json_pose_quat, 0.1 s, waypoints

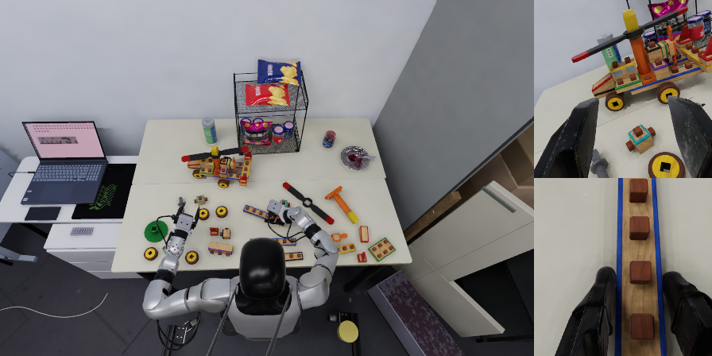R 361 -27 19, 26 66 -71, 93 -37 1, 31. L 332 277 174, 98 -20 -3, -20 -93 -31, 49. Camera -157 8 1169, 53 -2 -85, -1 -100 2
{"right": {"position": [0.361, -0.027, 0.019], "rotation": [0.213, -0.763, -0.521, -0.319], "gripper": 0.031}, "left": {"position": [0.332, 0.277, 0.174], "rotation": [0.042, -0.692, 0.184, -0.697], "gripper": 0.049}}

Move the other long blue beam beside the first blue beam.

{"right": {"position": [0.353, -0.033, 0.043], "rotation": [0.214, -0.764, -0.520, -0.316], "gripper": 0.000}, "left": {"rotation": [0.042, -0.695, 0.184, -0.693], "gripper": 0.050}}
